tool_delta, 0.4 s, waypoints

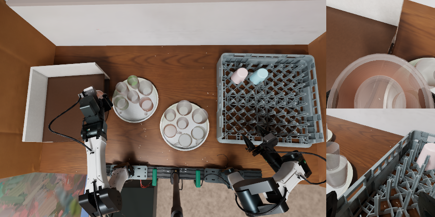R 343 835 58, -47 25 84, 87 0 49, 72. L -364 821 224, -31 65 70, 92 1 40, 71. Camera 1042, -6 98 20, 100 6 0

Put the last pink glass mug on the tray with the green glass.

R500500500500499500501 L445590445480504513490
